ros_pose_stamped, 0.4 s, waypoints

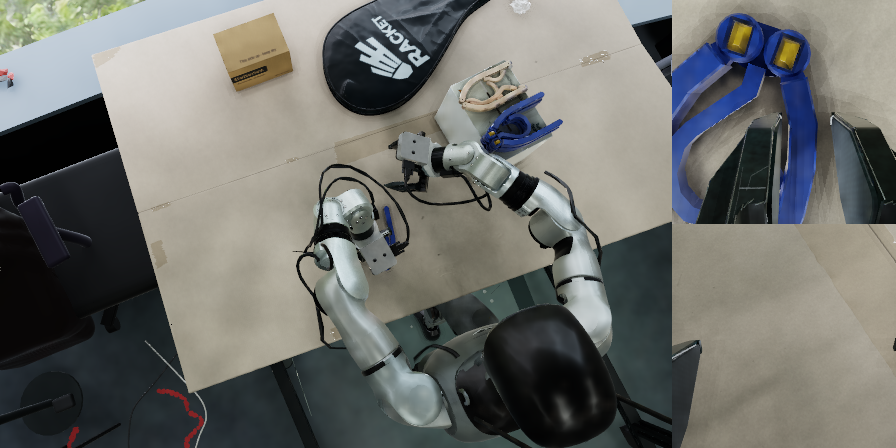R 394 -16 54, 36 67 -65, 88 -48 -1, 76. L 243 90 14, -43 -5 -90, -13 99 1, 19. Camera 172 190 942, 17 -7 -98, -36 -93 0
right_pose: {position: {x: 0.3935, y: -0.0156, z: 0.0544}, orientation: {x: -0.783, y: -0.461, z: -0.357, w: 0.214}}
right_gripper: {position: 0.0765}
left_pose: {position: {x: 0.2431, y: 0.0899, z: 0.0143}, orientation: {x: 0.067, y: -0.972, z: 0.012, w: 0.224}}
left_gripper: {position: 0.0186}

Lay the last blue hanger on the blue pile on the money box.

right_pose: {position: {x: 0.3720, y: -0.0016, z: 0.0596}, orientation: {x: -0.774, y: -0.490, z: -0.339, w: 0.215}}
right_gripper: {position: 0.0563}
left_pose: {position: {x: 0.2429, y: 0.0916, z: 0.0396}, orientation: {x: 0.065, y: -0.973, z: 0.008, w: 0.223}}
left_gripper: {position: 0.0184}
